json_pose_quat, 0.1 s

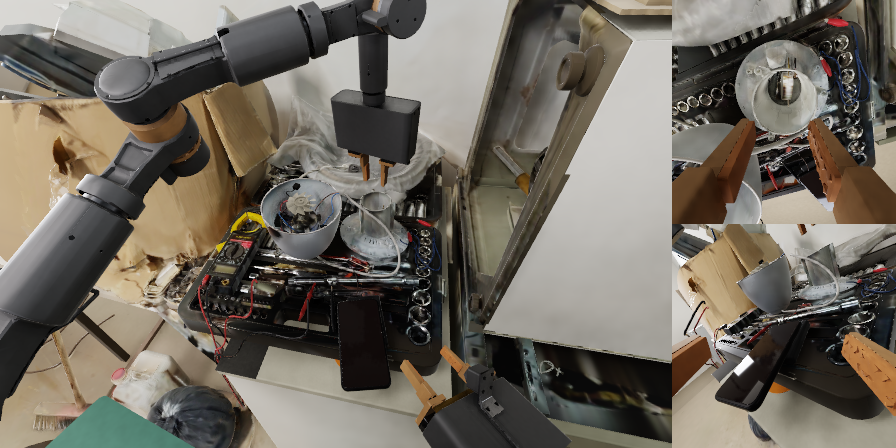R 356 10 70, 59 80 -7, 71 -56 -43, 71. L 629 178 161, 5 -1 -100, -18 -98 0, 29. Base. Head 24 44. Camera 140 23 506, 66 34 -67, 39 -92 -7
{"right": {"position": [0.356, 0.010, 0.070], "rotation": [0.433, -0.709, -0.177, -0.527], "gripper": 0.071}, "left": {"position": [0.629, 0.178, 0.161], "rotation": [0.001, 0.996, -0.090, 0.025], "gripper": 0.029}, "base": [0.000, 0.000, 0.000], "head": [0.420, 0.760]}

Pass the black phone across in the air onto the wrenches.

{"right": {"position": [0.354, 0.011, 0.069], "rotation": [0.437, -0.712, -0.172, -0.522], "gripper": 0.072}, "left": {"gripper": 0.028}, "head": [0.419, 0.759]}
